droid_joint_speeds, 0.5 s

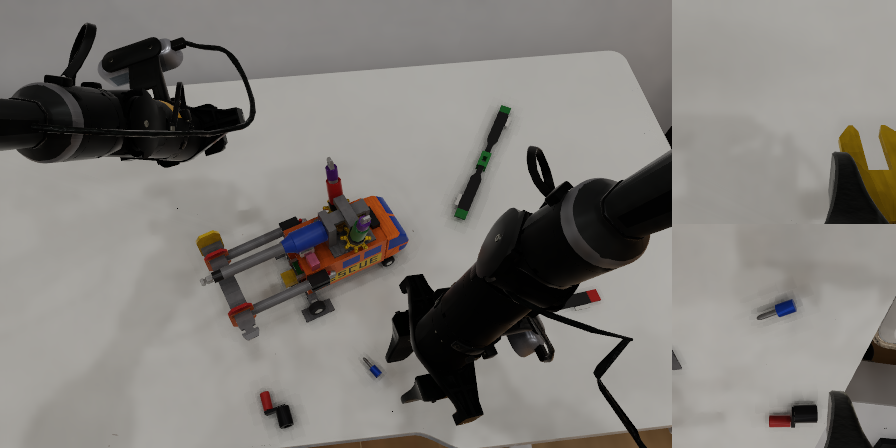R joints 37 116 -41 65 18 54, 194 -71 108, -7 35 -94, -98 -19 0, 38. L joints -20 128 -78 -8 4 -16, 497 128 148, 55 -24 -80, 1 -96 29, 30. Camera 19 24 718, 51 -6 -86, -11 -99 0

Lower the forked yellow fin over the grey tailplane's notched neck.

[0.00, 0.00, 0.00, 0.00, 0.00, 0.00, 0.62, -0.09, -0.18, 0.00, -0.06, 0.67, -0.31, 0.81]
